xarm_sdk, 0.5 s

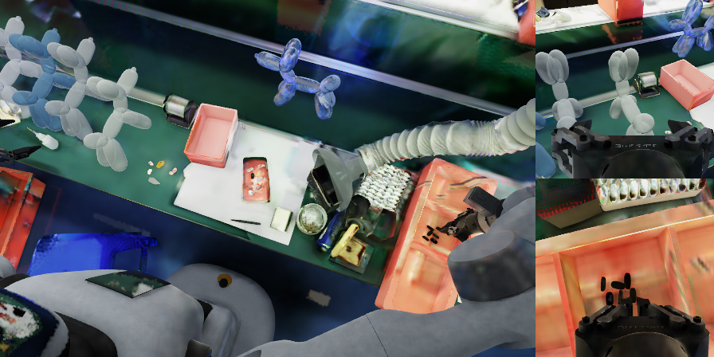R 466 -619 46, 3 10 -99, 94 -34 0, 8. L 296 463 275, 75 -29 -60, -37 -93 -2, 102. Camera 144 -198 966, 31 11 -94, 33 -95 0
right.set_servo_cartesian([465.6, -619.1, 46.0, -179.8, -6.1, 70.0])
right.set_gripper_position(63)
left.set_servo_cartesian([295.7, 463.5, 275.4, -178.4, -53.4, -23.1])
left.set_gripper_position(848)

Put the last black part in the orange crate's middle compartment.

right.set_servo_cartesian([467.2, -619.4, 43.1, -180.0, -6.1, 69.9])
right.set_gripper_position(263)
left.set_gripper_position(850)
